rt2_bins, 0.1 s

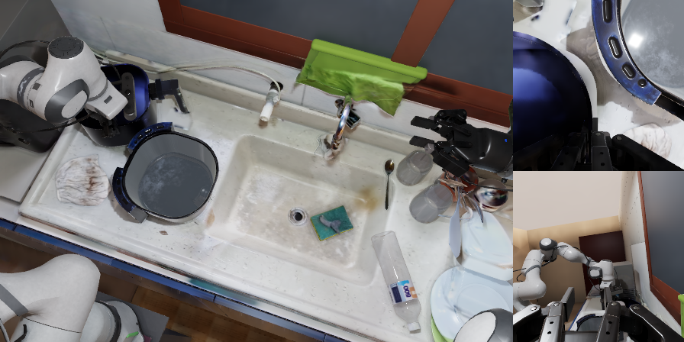R 526 -226 484, -11 98 14, 98 12 -13, 40. L 488 492 119, -3 0 -100, -89 -46 3, 5. Camera 87 -59 1193, 35 12 -93, 32 -95 0

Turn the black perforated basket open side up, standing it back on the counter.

0 128 128 128 128 128 128 140 128 128 128 129 128 129 255
